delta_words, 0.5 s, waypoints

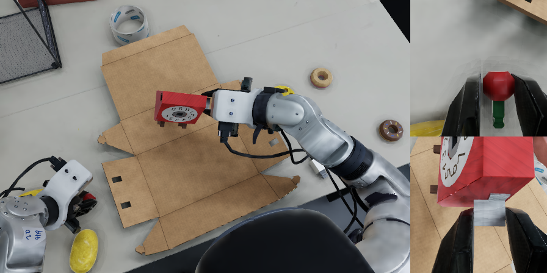R 2 548 276, -82 46 34, 11 -47 88, 21. L -223 650 123, 32 88 36, 78 -2 -63, 22. Camera 674, 0 93 36, 100 0 0

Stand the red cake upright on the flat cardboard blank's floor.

R left 13 up 7 near 3 tipnear 3 ccw 1 tipleft 3 close 21 L left 2 down 11 cw 1 tipleft 1 close 22
